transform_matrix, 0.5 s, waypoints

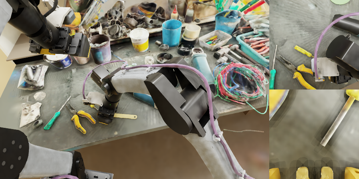R 266 216 13, -2 39 -92, 100 2 -1, 56. L 277 270 321, 49 -1 -87, -3 -100 -1, 93. Camera -74 -5 588, 64 16 -75, 16 -98 -7
right matrix: -0.014 1.000 -0.018 0.266 0.920 0.020 0.391 0.216 0.391 -0.011 -0.920 0.013; gripper: 0.056
left matrix: 0.873 -0.027 0.487 0.277 -0.028 -1.000 -0.005 0.270 0.487 -0.009 -0.874 0.321; gripper: 0.093

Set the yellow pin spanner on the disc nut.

right matrix: -0.008 1.000 -0.017 0.267 0.917 0.015 0.398 0.214 0.398 -0.013 -0.917 0.034; gripper: 0.000
